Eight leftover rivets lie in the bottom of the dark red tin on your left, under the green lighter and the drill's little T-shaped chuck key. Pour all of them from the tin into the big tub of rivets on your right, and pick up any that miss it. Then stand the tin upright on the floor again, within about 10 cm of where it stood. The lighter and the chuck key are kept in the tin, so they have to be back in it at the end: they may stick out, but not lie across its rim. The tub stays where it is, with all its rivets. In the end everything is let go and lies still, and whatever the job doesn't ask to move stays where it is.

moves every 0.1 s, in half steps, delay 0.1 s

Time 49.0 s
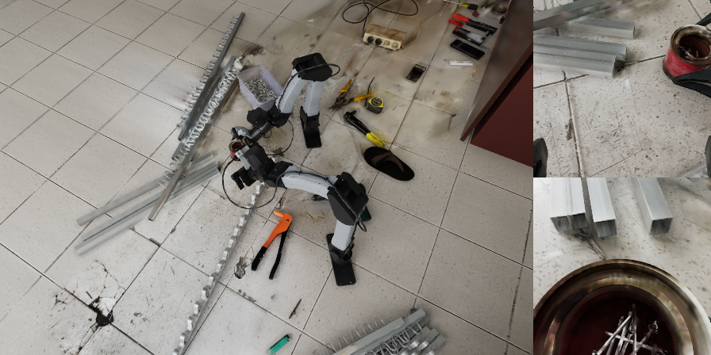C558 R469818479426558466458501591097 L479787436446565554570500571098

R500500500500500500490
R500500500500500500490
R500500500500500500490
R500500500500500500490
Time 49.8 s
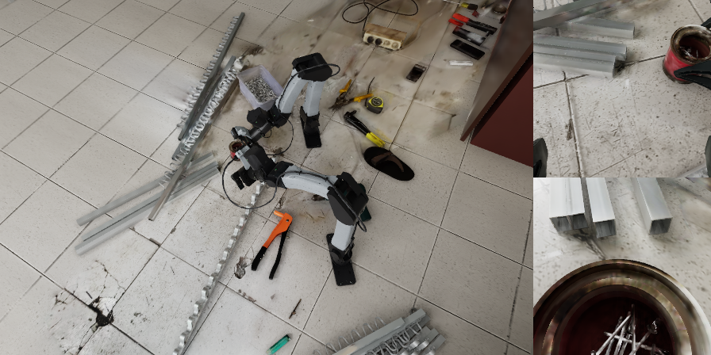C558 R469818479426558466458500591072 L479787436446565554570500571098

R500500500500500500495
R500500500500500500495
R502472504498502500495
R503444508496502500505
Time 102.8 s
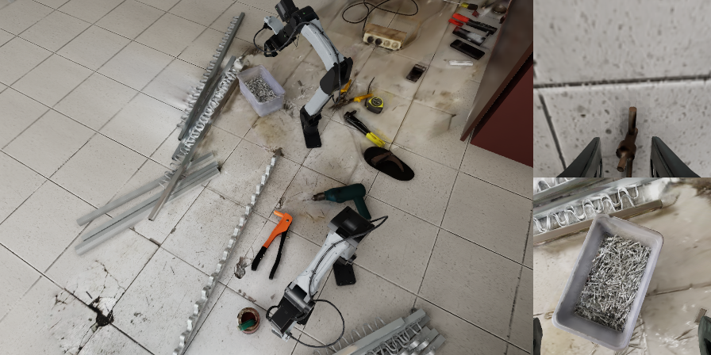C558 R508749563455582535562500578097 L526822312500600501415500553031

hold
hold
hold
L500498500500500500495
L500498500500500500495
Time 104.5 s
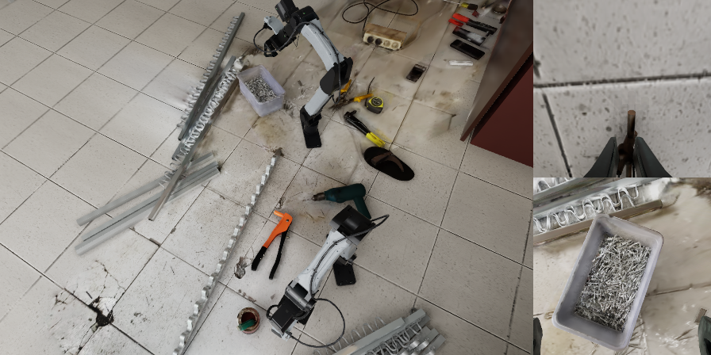C558 R508749563455582535562500578097 L526819312498600499416499554012

L484402495474514524500
L480408494469518527500
L476412494465520531500
L472414493463522533500
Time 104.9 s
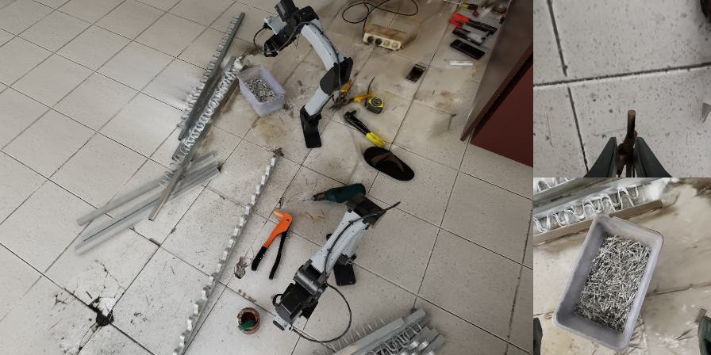C558 R508749563455582535562500578097 L525805311486598485419497559012

L466422495463522535500
L461430492463522535500
L447436487463522535500
L437440484463522535500
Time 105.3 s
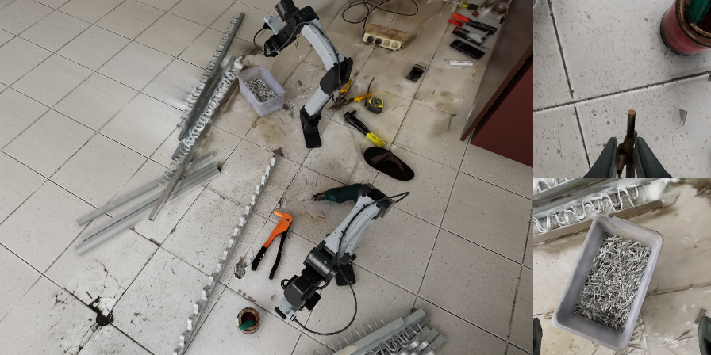C558 R508749563455582535562500578097 L522793311468590470427497568012

L417448480467520533500
L406456477471516529500
L394466472473512528500
L392476470475508526500
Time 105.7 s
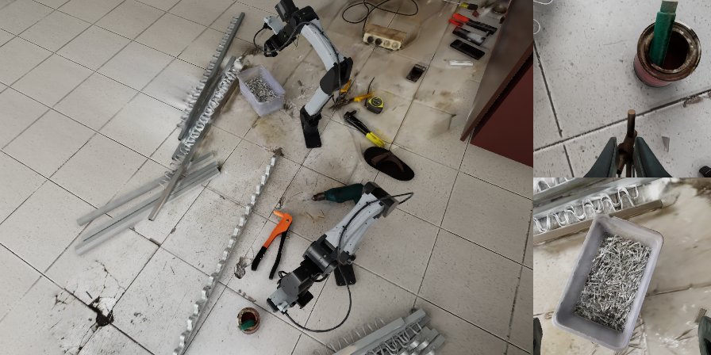C558 R508749563455582535562500578097 L512790310457583465434497575012

L393476466475504526500
L393472464475502528500
L421466466479498526500
L423460467479498526500
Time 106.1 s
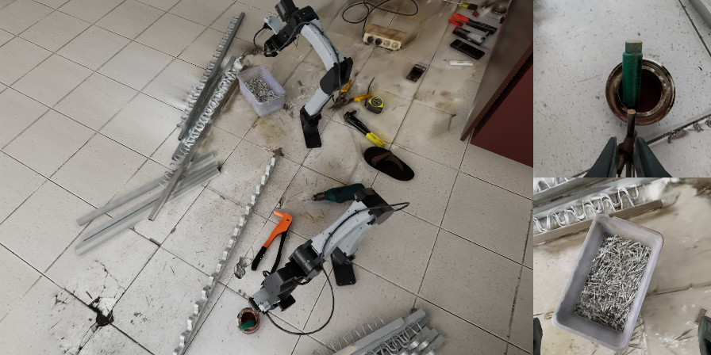C558 R508749563455582535562500578097 L499793309451579463439499579012

L427456469479498526500
L422460473481500526500
L436458476484498525500
L442450474484498525500
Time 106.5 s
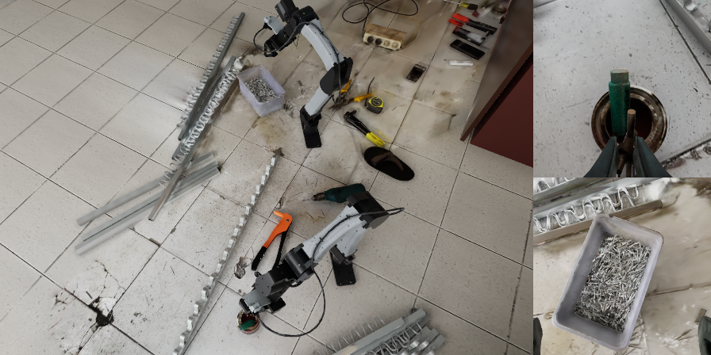C558 R508749563455582535562500578097 L492795307447575461440500580012

L444448475484498525500
L444450477486498523500
L448454479486498521500
L452454481486498521500
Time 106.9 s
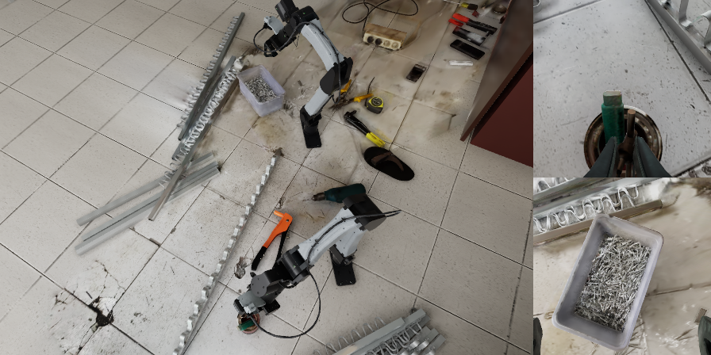C558 R508749563455582535562500578097 L487795306445573459441500581012

L454454482486498521500
L454454482488498521500
L454454482488498519500
L459454482488498519500
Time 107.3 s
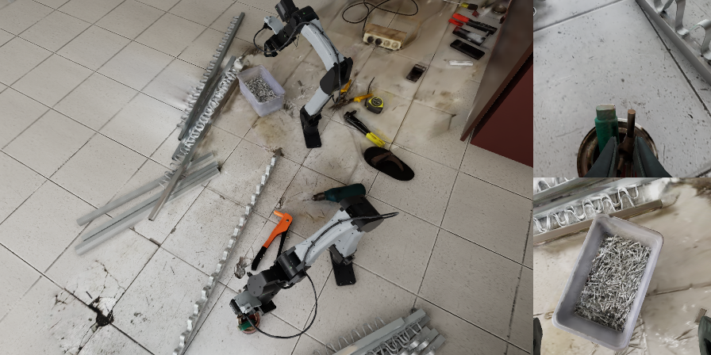C558 R508749563455582535562500578097 L484795305443571458442501581012

L465452485490498519500
L471454485490498517500
L473456485490498517500
L473456485490498517500
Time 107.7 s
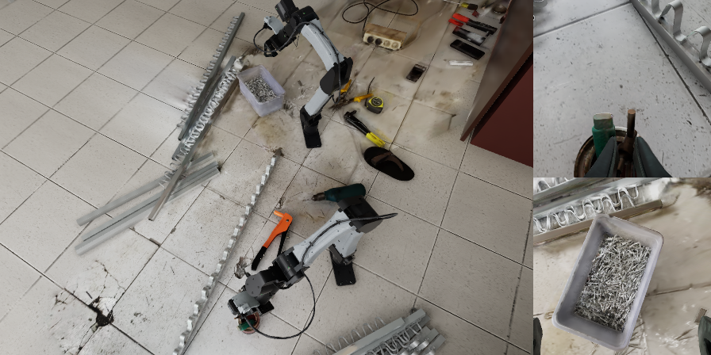C558 R508749563455582535562500578097 L483795305442570458442501581012

L473456485490498517500
L477460488493498513500
L485472493495498510500
L492486497497498506500
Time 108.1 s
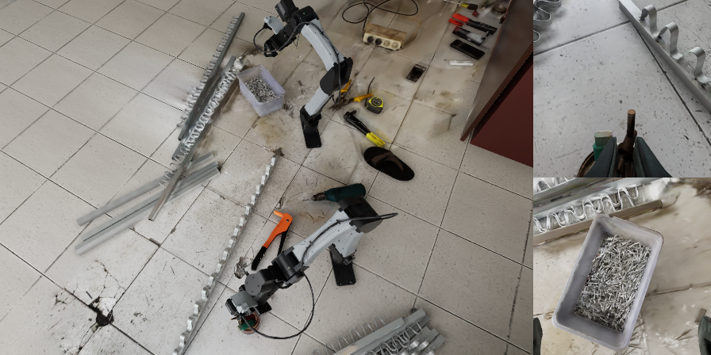C558 R508749563455582535562500578097 L480790303439565455441501581012

hold
L502504502
L504506502
L504506502
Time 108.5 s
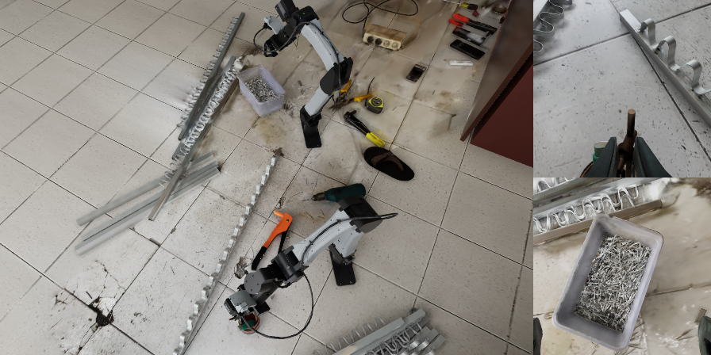C558 R508749563455582535562500578097 L479789303438563454441500581012

L504506502
L504506502
L504506502
L504506502
L504506502
L504506502
L511530507
L517550512
L515544511
L507530507
L498514502495500508500
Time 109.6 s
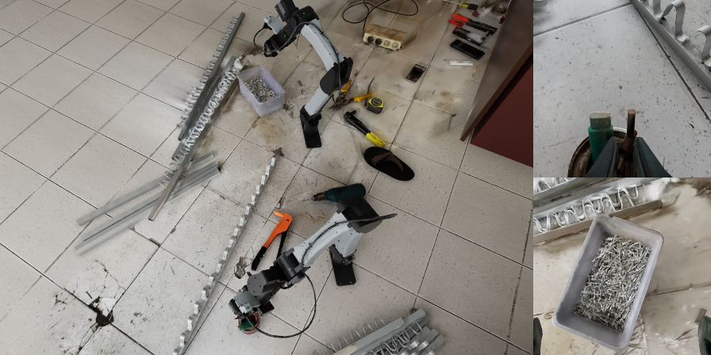C558 R508749563455582535562500578097 L483798305440567456441501581012

L498514500495500508500
L500516502495500506500
L498514500495500508500
L498514500497500506500
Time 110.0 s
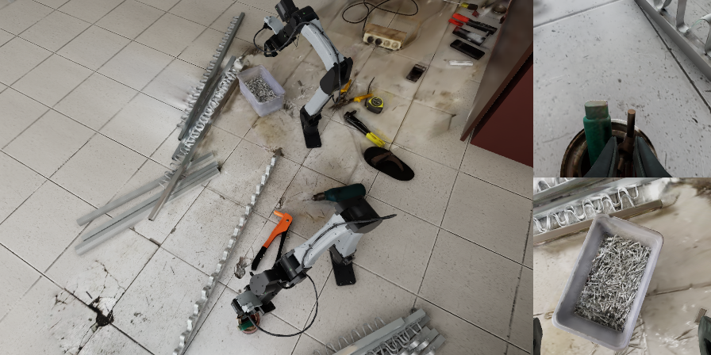C558 R508749563455582535562500578097 L484802306440566455441501581012

L498512500
L498510498
L498514500
L500518500
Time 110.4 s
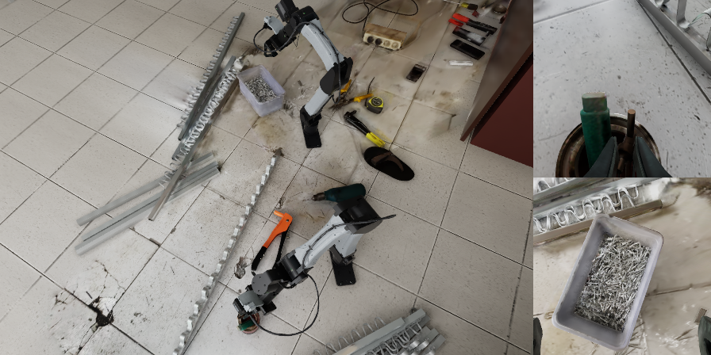C558 R508749563455582535562500578097 L484804306439565455441500581012

L498516500
L498510500
L496504500
L496500498
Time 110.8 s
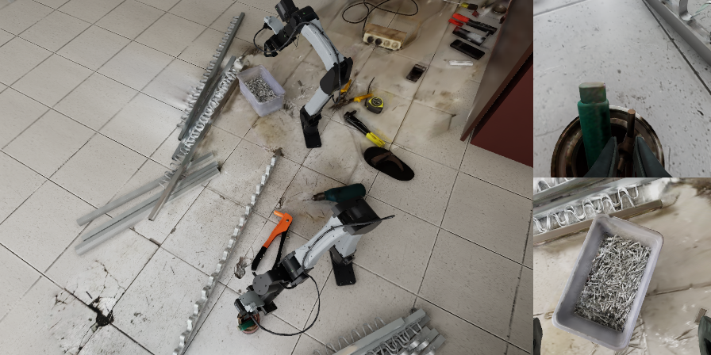C558 R508749563455582535562500578097 L485806307439565455441500581012

L496500498
L496502500
L496502500
hold
hold
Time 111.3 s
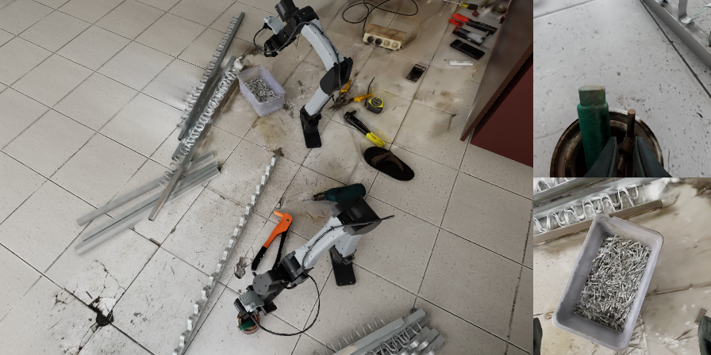C558 R508749563455582535562500578097 L484806307438564455441500581012

hold
hold
hold
L500500500500500500517
